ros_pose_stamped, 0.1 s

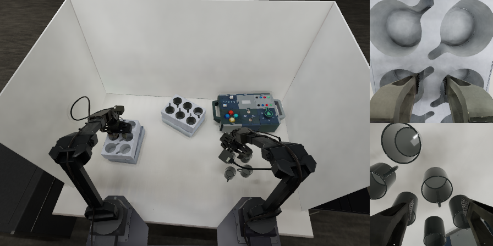R 304 -242 91, 2 0 -100, 64 77 2, 67. L 390 323 104, 2 0 -100, -9 -100 0, 34. Camera -104 -24 1030, 53 2 -85, 0 -100 -2
right_pose: {position: {x: 0.3036, y: -0.2418, z: 0.0905}, orientation: {x: 0.342, y: 0.940, z: 0.005, w: 0.009}}
right_gripper: {position: 0.0669}
left_pose: {position: {x: 0.3901, y: 0.3226, z: 0.1035}, orientation: {x: 0.999, y: -0.044, z: 0.008, w: 0.001}}
left_gripper: {position: 0.0339}

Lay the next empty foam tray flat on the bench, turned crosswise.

right_pose: {position: {x: 0.3037, y: -0.2418, z: 0.0906}, orientation: {x: 0.341, y: 0.940, z: 0.005, w: 0.010}}
right_gripper: {position: 0.0674}
left_pose: {position: {x: 0.3869, y: 0.3222, z: 0.0976}, orientation: {x: 0.999, y: -0.044, z: -0.001, w: 0.001}}
left_gripper: {position: 0.0329}
